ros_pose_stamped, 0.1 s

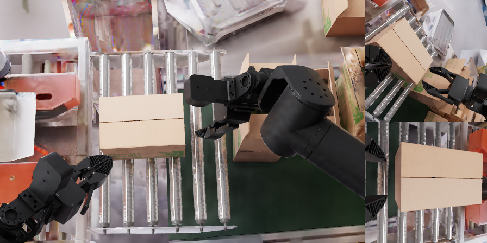R 452 -70 268, 3 47 -88, 100 -6 1, 54. L 356 125 369, 49 -61 -62, -77 -63 1, 0. Camera 151 3 1331, 27 -3 -96, -12 -99 0
right_pose: {position: {x: 0.4524, y: -0.0705, z: 0.2685}, orientation: {x: -0.705, y: -0.666, z: -0.180, w: 0.164}}
right_gripper: {position: 0.0542}
left_pose: {position: {x: 0.3564, y: 0.1254, z: 0.3686}, orientation: {x: 0.815, y: -0.383, z: 0.392, w: 0.189}}
left_gripper: {position: 0.0000}

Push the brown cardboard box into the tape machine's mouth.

right_pose: {position: {x: 0.4499, y: -0.0577, z: 0.2409}, orientation: {x: -0.707, y: -0.664, z: -0.175, w: 0.167}}
right_gripper: {position: 0.0555}
left_pose: {position: {x: 0.3563, y: 0.1245, z: 0.3717}, orientation: {x: 0.812, y: -0.386, z: 0.394, w: 0.190}}
